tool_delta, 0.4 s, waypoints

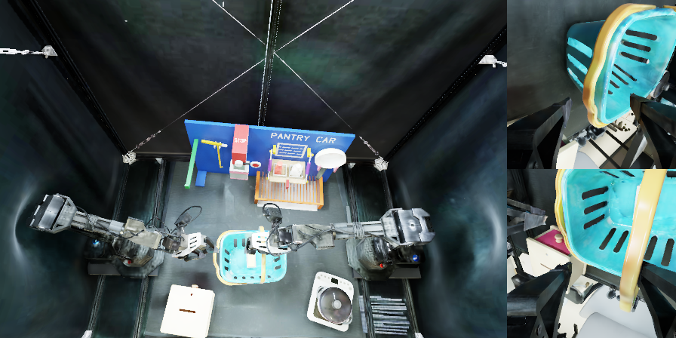R 51 1018 196, -51 86 -3, 86 51 3, 59. L -107 1090 201, 70 72 0, 71 -69 15, 60. Camera 1244, 4 89 45, 100 -5 0

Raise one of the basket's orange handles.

R499489496501500500501 L491505503501505513501
